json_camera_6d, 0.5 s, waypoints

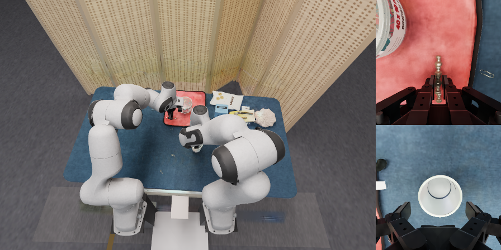R 49 95 1243, -3 51 86, -2 86 -51, 85. L -116 -57 1425, -2 51 86, -4 86 -51, 12. Camera 1231, 2 -51 -86
{"right": {"position": [0.049, 0.095, 1.243], "rotation": [0.999, 0.029, 0.013, -0.018, 0.859, -0.512], "gripper": 0.085}, "left": {"position": [-0.116, -0.057, 1.425], "rotation": [0.999, 0.046, -0.007, -0.043, 0.858, -0.512], "gripper": 0.012}}

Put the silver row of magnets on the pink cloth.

{"right": {"position": [0.046, 0.096, 1.240], "rotation": [0.999, 0.033, 0.010, -0.024, 0.859, -0.511], "gripper": 0.081}, "left": {"position": [-0.115, -0.058, 1.426], "rotation": [0.999, 0.044, -0.008, -0.042, 0.859, -0.511], "gripper": 0.003}}
